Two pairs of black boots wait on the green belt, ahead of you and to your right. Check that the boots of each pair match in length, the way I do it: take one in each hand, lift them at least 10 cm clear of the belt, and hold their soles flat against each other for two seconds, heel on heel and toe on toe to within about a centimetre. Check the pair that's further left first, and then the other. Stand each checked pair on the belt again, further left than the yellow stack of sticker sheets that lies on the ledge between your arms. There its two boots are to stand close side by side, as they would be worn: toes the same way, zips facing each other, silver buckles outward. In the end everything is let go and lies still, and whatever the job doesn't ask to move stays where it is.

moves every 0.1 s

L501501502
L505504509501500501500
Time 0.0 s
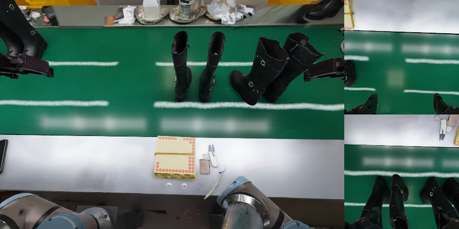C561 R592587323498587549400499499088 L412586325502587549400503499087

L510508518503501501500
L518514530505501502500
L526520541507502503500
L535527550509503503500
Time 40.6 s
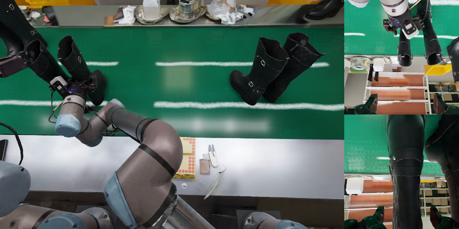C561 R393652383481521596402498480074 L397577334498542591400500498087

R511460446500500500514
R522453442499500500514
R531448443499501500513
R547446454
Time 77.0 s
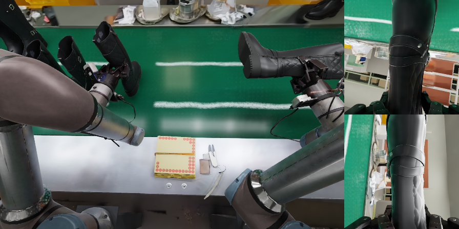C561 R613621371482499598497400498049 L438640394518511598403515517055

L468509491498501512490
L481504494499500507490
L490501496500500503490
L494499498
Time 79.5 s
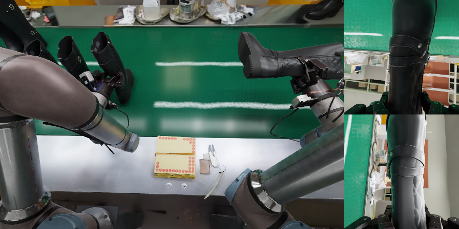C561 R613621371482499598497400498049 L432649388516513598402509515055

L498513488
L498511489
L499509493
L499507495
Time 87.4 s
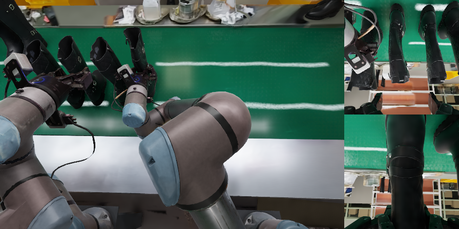C561 R462646392495521598400502494049 L425600342498542591400500498074

R491509492
R488512490502501501490
R487513489
R488513489
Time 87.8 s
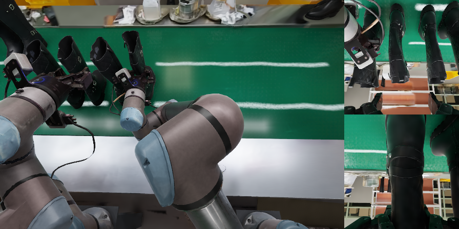C561 R460648390495520598400501495049 L425600342498542591400500498074

R491513489
R494510491
R496508493
R498506495501500500526
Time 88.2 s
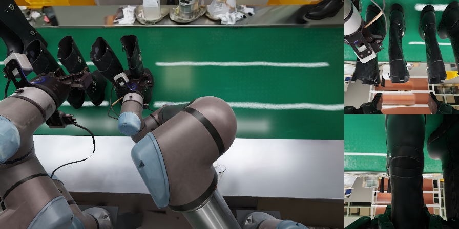C561 R458651388496519598400501495049 L425600342498542591400500498074

R499504497501500500526
R500502497500500500526
R500501497500500500526
R500492484500500500525
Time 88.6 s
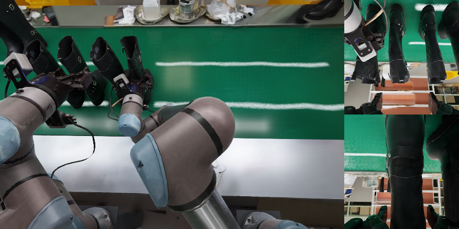C561 R458652387496519598400501495070 L425600342498542591400500498074

R501483471500500500509
R502469453
R502457440
R506447435
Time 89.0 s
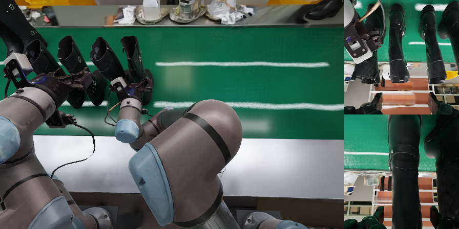C561 R458646378496519598400501495075 L425600342498542591400500498074

R508439433
R508452449
R511446453
R514442455
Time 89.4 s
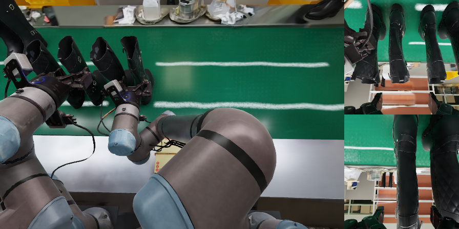C561 R460632364496519598400501495075 L425600342498542591400500498074

R513447462
R512454468
R509468478
R506481486
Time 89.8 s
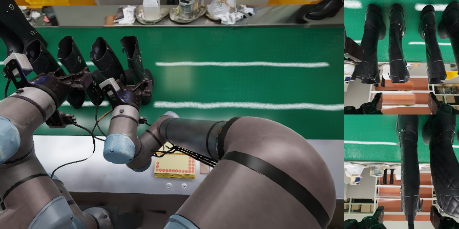C561 R463621356496519598400501495075 L425600342498542591400500498074

R503490492
R502495496
R501497497
R501498498
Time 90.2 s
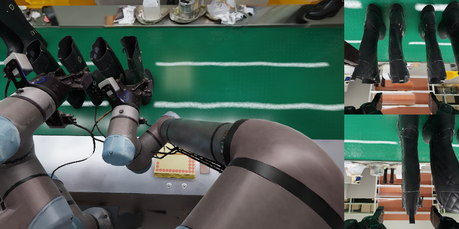C561 R463619355496519598400501495075 L425600342498542591400500498074

hold
hold
hold
hold
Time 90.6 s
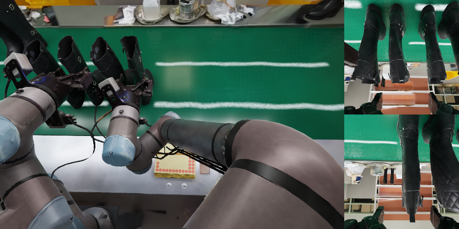C561 R463619355496519598400501495075 L425600342498542591400500498074

hold
hold
hold
hold
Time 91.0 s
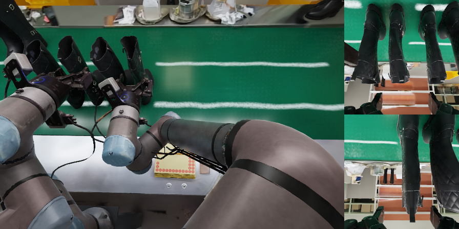C561 R463619355496519598400501495075 L425600342498542591400500498074

hold
hold
hold
hold
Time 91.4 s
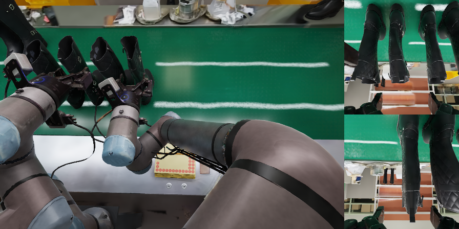C561 R463619355496519598400501495075 L425600342498542591400500498074

hold
hold
hold
hold
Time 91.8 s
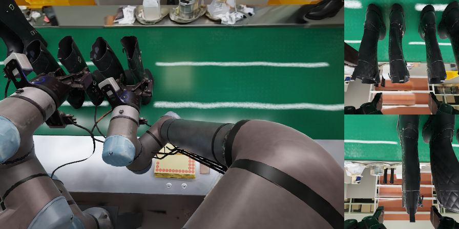C561 R463619355496519598400501495075 L425600342498542591400500498074

done
